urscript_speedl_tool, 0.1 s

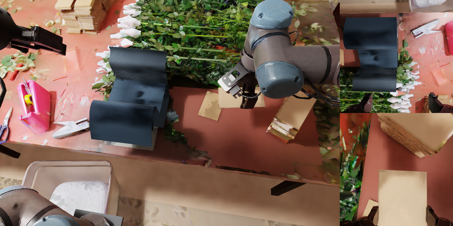R 176 614 388, -1 100 1, -3 1 -100, 75. L -307 328 356, 9 88 47, -98 0 18, 87. Camera 757, -8 87 48, 100 9 0

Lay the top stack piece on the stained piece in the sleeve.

speedl(in_tool([-0.084, -0.036, 0.086, -0.01, 0.00, -1.11]), a=5) # right
rq_move(81) # right
speedl(in_tool([0.000, 0.000, 0.000, 0.00, 0.00, 0.00]), a=5) # left
rq_move(1) # left
